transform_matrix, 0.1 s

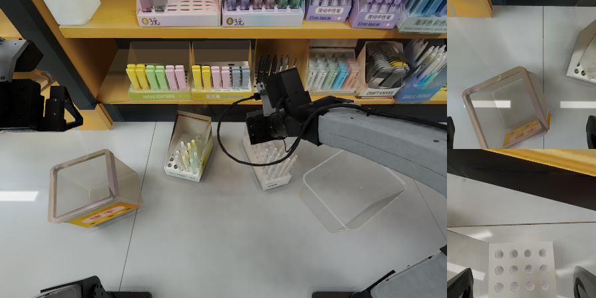R 414 -90 109, 58 17 -80, 29 -96 0, 76. L 273 320 299, 47 0 -88, 2 -100 1, 98. Camera 25 20 581, 56 0 -83, 0 -100 0
right matrix: 0.763 0.286 0.579 0.414 0.228 -0.958 0.172 -0.090 0.605 0.001 -0.797 0.109; gripper: 0.076
left matrix: 0.884 0.018 0.467 0.273 0.022 -1.000 -0.004 0.320 0.466 0.014 -0.884 0.299; gripper: 0.098

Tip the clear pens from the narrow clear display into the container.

right gripper: 0.034
